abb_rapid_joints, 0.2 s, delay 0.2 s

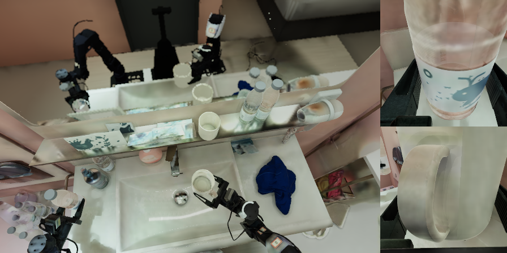R joints 28 102 -50 -65 24 5, 376 -46 276, 58 79 18, 80 -60 1, 80. L joints 38 101 -41 -55 -57 6, 395 469 189, 95 -31 -7, -31 -95 0, 58. Camera 207 24 1101, 45 -6 -89, -12 -99 0
T_ROB_R: MoveAbsJ [27.6,101.8,-49.7,-65.4,24.5,5.3], vmax, fine, tool0;
T_ROB_R: g_MoveTo 80.3;
T_ROB_L: MoveAbsJ [38.4,101.4,-41.4,-55.5,-56.7,6.0], vmax, fine, tool0;
T_ROB_L: g_MoveTo 58.4;

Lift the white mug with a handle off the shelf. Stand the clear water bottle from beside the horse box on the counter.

T_ROB_R: MoveAbsJ [33.5,109.9,-54.7,-68.1,30.3,6.5], vmax, fine, tool0;
T_ROB_R: g_MoveTo 39.2;
T_ROB_L: MoveAbsJ [41.7,109.7,-37.3,-63.1,-67.6,9.7], vmax, fine, tool0;
T_ROB_L: g_MoveTo 17.9;
